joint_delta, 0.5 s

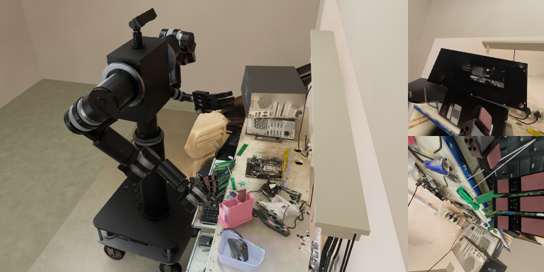R joints 129 -108 -39 -36 -13 100 129, 441 -108 -23, 32 14 -94, -22 97 7, 35, tips -24 92 160, -33 126 155, -39 148 132, -37 167 106. L joints 91 39 157 108 120 -58 127, 290 466 204, 80 -3 -60, -60 0 -80, 122, tips -34 -91 164, 69 -223 214, 64 -250 188, 62 -267 155. Camera 864 -1477 1323, -28 78 -56, 94 34 0

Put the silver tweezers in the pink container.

R548551488654517421537499t500500500m500499499 Li499500500m500500500
